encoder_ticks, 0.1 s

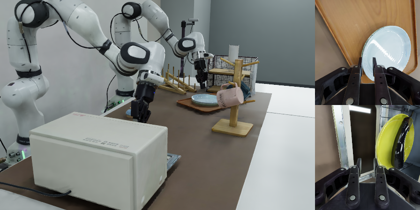R joints 14 2 1 -123 -37 111 36, 512 -403 121, 1 -57 -82, -2 -82 57, 29. L joints -21 -5 24 -138 -30 143 -8, 527 469 83, 25 -28 -93, 60 -70 38, 23. Camera 999 -1325 537, -38 87 -30, 92 40 0
2204,2072,2063,643,1624,3310,2458,29,1813,1990,2326,476,1706,3672,1955,23

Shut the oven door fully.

2258,2115,2105,655,1580,3208,2561,29,1845,1895,2295,449,1856,3629,1731,22
